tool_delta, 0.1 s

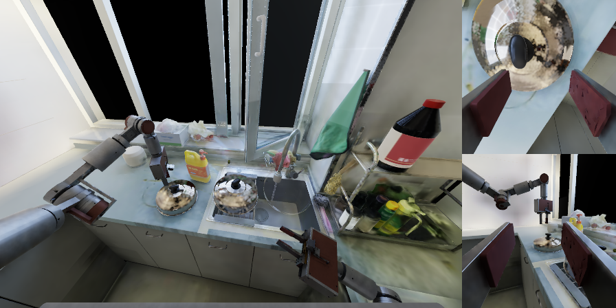R 155 506 245, -86 -22 47, 48 1 88, 42. L -350 548 561, 0 100 0, 24 0 -97, 52. Base. Camera 972, -2 58 82, 100 3 0

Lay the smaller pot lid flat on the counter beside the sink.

R500500500500500500501 L495508490500500500501 B500500500
